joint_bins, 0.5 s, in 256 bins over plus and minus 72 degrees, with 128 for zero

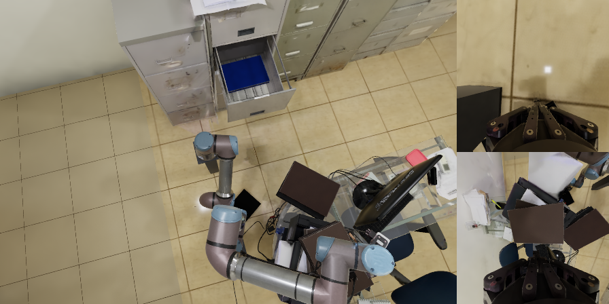R joints 65 -97 68 -82 -95 -28, 480 -413 1335, 28 -24 -93, -1 97 -25, 1. L joints -19 40 51 -188 -88 -110, -8 -165 19, 0 -12 -99, -4 99 -12, 0. Camera 39 -107 2306, 6 23 -97, 97 -26 0

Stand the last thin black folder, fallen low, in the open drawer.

128 128 128 128 128 128 1 133 129 136 119 127 133 0
